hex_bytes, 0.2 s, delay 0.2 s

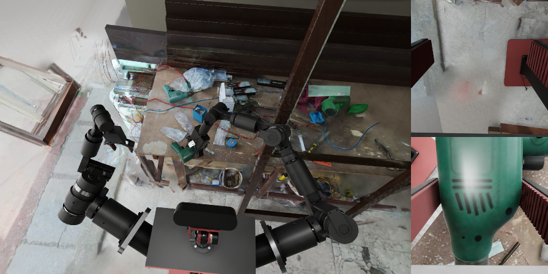R -60 1212 570, -30 95 -5, -55 -13 83, 72. L -421 1123 537, 0 100 -1, 99 0 -11, 85. Camera 1255, 2 87 49, 100 -2 0

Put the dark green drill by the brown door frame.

81780E796800800800A41800800800800800800011
